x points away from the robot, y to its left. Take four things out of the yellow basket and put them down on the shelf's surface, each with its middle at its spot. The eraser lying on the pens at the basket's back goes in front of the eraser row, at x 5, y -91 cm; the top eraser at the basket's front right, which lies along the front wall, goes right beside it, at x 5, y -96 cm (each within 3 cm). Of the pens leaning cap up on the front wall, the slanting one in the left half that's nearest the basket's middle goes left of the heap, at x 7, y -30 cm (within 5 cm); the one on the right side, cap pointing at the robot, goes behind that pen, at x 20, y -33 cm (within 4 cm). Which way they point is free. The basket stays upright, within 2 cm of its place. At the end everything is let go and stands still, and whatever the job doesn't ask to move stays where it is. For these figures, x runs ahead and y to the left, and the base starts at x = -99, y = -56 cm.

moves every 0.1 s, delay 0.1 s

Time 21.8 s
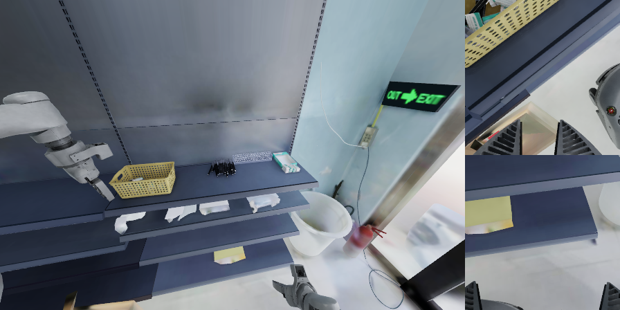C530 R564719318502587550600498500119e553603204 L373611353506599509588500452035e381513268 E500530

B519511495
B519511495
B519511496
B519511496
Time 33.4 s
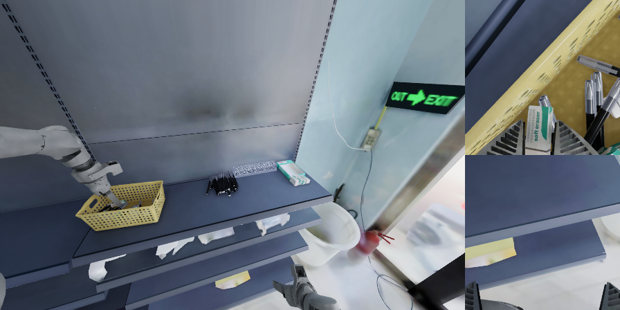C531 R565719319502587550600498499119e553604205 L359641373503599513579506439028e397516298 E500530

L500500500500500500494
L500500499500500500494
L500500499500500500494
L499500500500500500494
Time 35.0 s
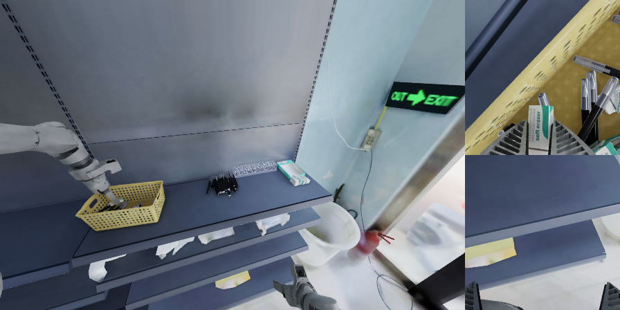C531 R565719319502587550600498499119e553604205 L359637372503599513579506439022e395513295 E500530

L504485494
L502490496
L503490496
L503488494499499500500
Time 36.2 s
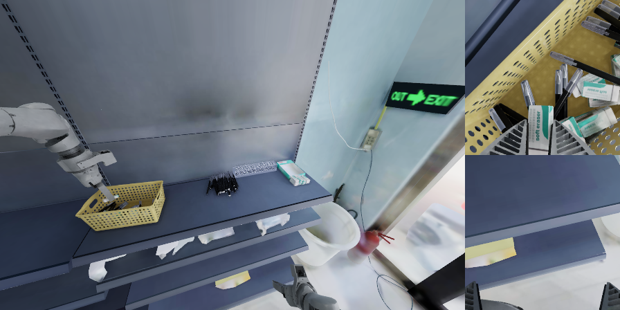C531 R565719319502587550600498499119e553604205 L363623365504599510581503442022e392504286 E500530

L504486494499499499500
L505482499
L506485496500499499500
L503491497
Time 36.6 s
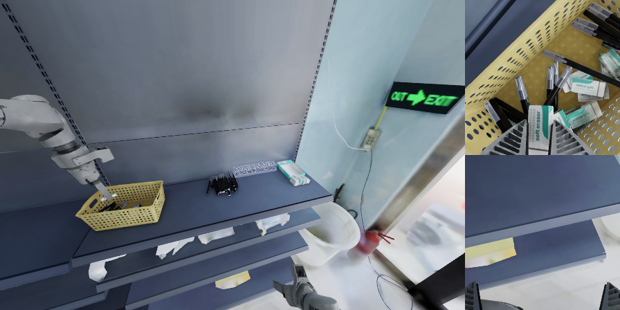C531 R565719319502587550600498499119e553604205 L365618362505600509582501443022e392500284 E500530

L503491496
L503489493499499500500
L503490496
L501495499
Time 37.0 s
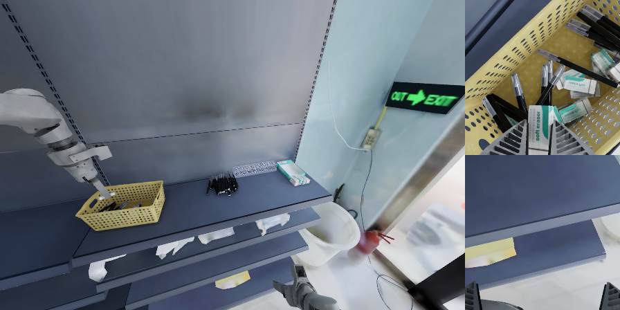C531 R565719319502587550600498499119e553604205 L366615360505600508583500444022e392498282 E500530

L501498499
hold
hold
hold
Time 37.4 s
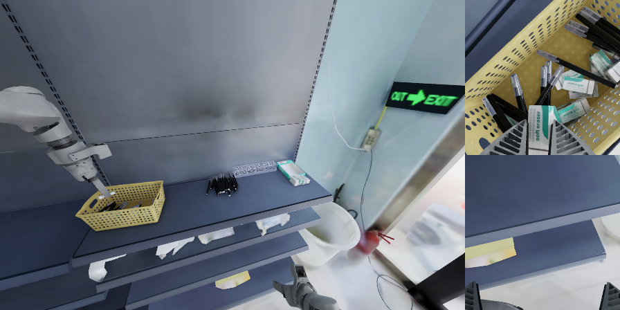C531 R565719319502587550600498499119e553604205 L367614360505600508583500444022e392497282 E500530

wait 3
L503499505e503499503
L512495520503503502500e508495509
L526491540506506503500e514491516
L544487558509509504500e522488523
L564489568510512504500e530488530
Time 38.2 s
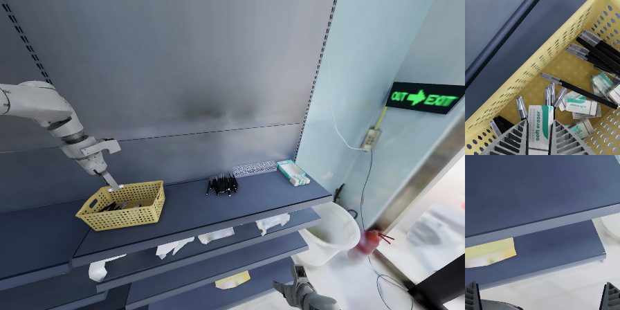C531 R565719319502587550600498499119e553604205 L374610372503599514580506440022e396495286 E500530

L586492572510514504500e537489535
L608500568510515503500e543493537
L627511555508515501500e548497538
L640519538506515499500e552501536
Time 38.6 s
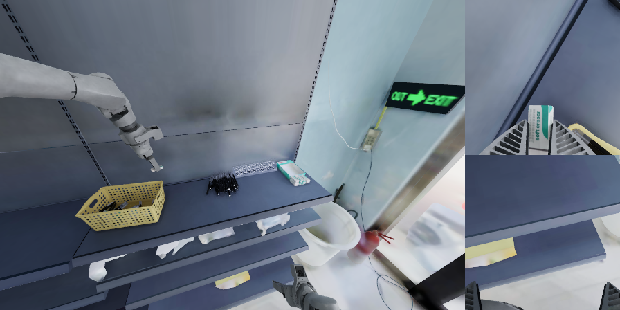C531 R565719319502587550600498499119e553604205 L412607400504596529568519429022e411491298 E500530

L646527518504515497500e554505533
L645533499502514496500e553509528
L637534482501512496500e550512523
L620534469499510497500e545513518
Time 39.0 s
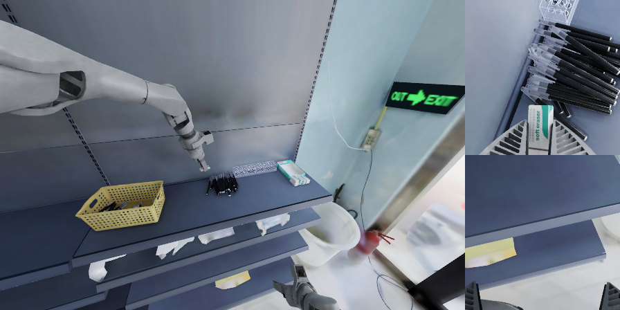C531 R565719319502587550600498499119e553604205 L470615406515593534555521419022e431492310 E500530

L598531464498508497500e538513513
L572525467498506498500e529511509
L544515478498504498500e518508505
L518507490e508504502
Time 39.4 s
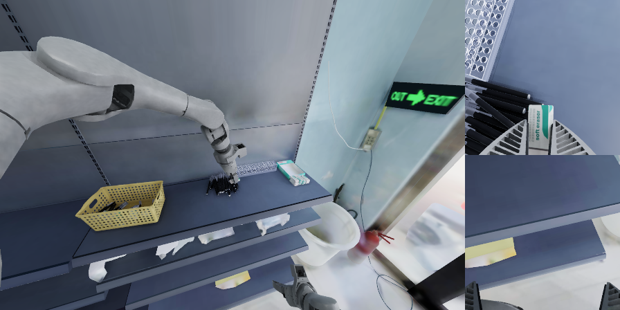C531 R565719319502587550600498499119e553604205 L506625394521593530547517414022e445496315 E500530

L506502499
L503500500
L503500500
L503500500
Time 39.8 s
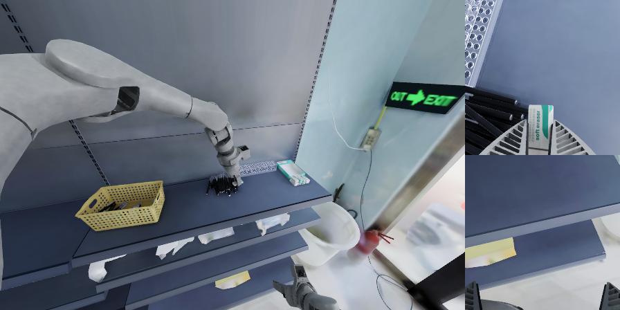C531 R565719319502587550600498499119e553604205 L508626392522593529546517413022e446497315 E500530

L503500500
hold
hold
hold
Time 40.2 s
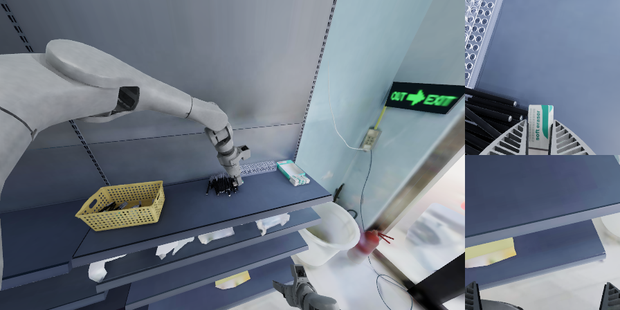C531 R565719319502587550600498499119e553604205 L509626392522593529546516413022e447497316 E500530

B503499494
B504497488
B505494485
B506492482
B507490481
B507489481
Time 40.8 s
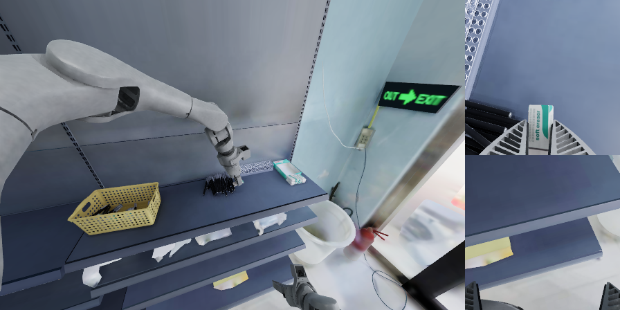C531 R565719319502587550600498499119e553604205 L510627393522593529546516413022e447497316 E500530

B507489480
B507488480
B507488480
B507488481
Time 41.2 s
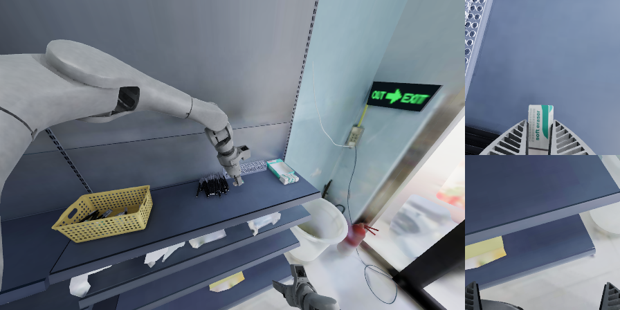C531 R571724320501587550600498501119e560608206 L514631393522593530548516414022e453502315 E500530

B507489481
B508489481
B508489480
B508489480
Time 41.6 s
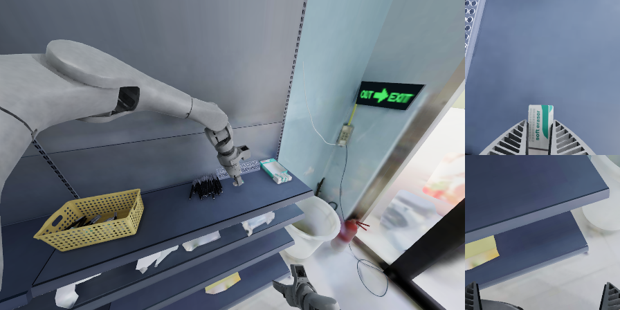C531 R564721318502587550600498500119e552605205 L508628392522593529547516413022e446499315 E500530

B508488481
B507488481
B507488481
B507489481
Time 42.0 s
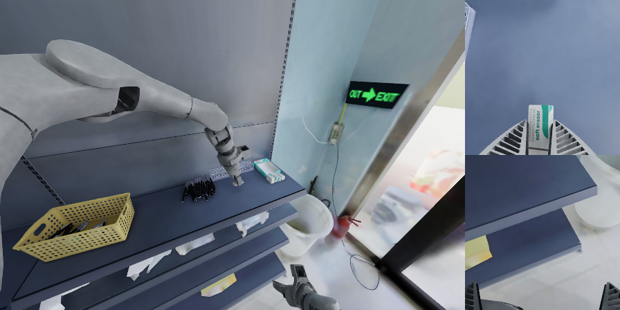C529 R566716322501587550600498502119e557600208 L508623394522593530548516414022e448493316 E500530

B507489480
B507489480
B507489480
B508489481
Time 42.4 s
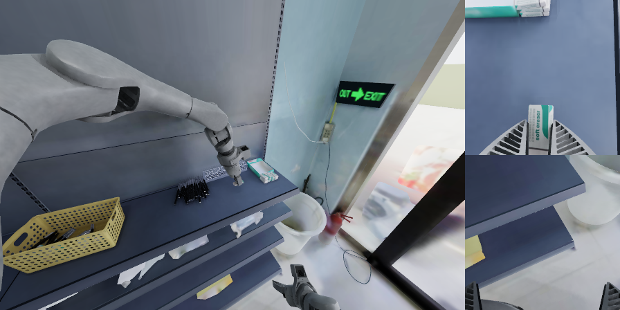C530 R563719319502587550600498500119e552603205 L507626392522593529547516413022e445497315 E500530

B508489481
B508489481
B508489481
B507489480
